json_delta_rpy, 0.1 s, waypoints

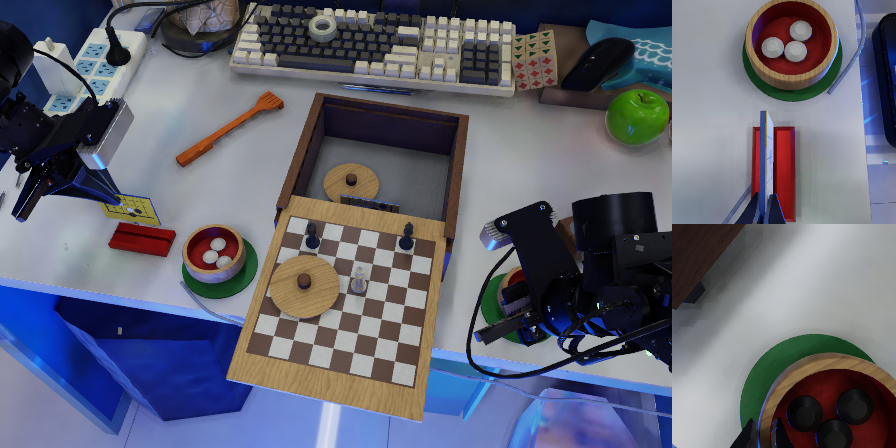R 388 -184 41, 42 28 -86, 54 -84 -1, 7. L 440 282 93, -3 -57 -82, -100 5 0, 3. Camera 75 -28 605, 57 8 -82, 13 -99 0

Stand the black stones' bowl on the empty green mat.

{"right": {"position": {"x": -2.5, "y": 3.5, "z": -1.5}, "rotation": {"roll": 1.1, "pitch": 0.4, "yaw": 0.5}, "grip": 0.00}, "left": {"position": {"x": -0.9, "y": -0.1, "z": -0.5}, "rotation": {"roll": 0.0, "pitch": 0.3, "yaw": -0.4}, "grip": 0.00}}
